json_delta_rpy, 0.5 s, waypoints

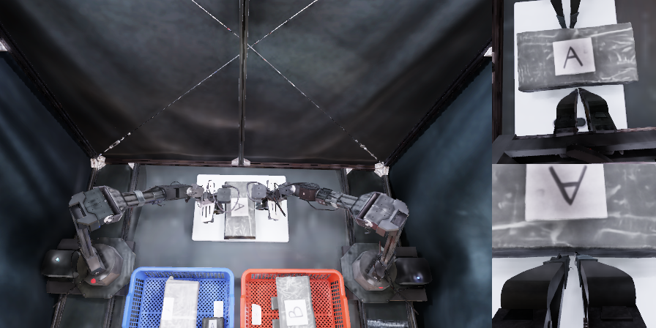R 234 -71 45, 0 55 -83, 100 2 2, 0. L 219 71 35, 0 -53 -85, -100 -2 1, 0. Camera -211 -1 1255, 46 -2 -89, 1 -100 3

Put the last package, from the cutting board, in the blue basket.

{"right": {"position": {"x": -29.9, "y": 23.8, "z": 48.9}, "rotation": {"roll": 1.0, "pitch": -0.3, "yaw": 0.7}}, "left": {"position": {"x": -23.1, "y": -3.4, "z": 57.0}, "rotation": {"roll": -1.7, "pitch": -0.9, "yaw": -0.4}, "grip": 0.01}}
